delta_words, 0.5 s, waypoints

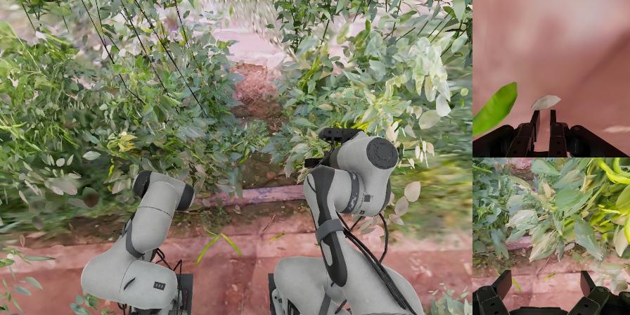R 301 781 474, -3 89 45, 100 4 -2, 88. L -530 1494 311, -44 85 -28, 56 2 -83, 17. Camera 1509, 2 84 54, 100 -2 0

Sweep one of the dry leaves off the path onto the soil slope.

R open 1 L right 30 down 1 away 16 tipright 1 close 1
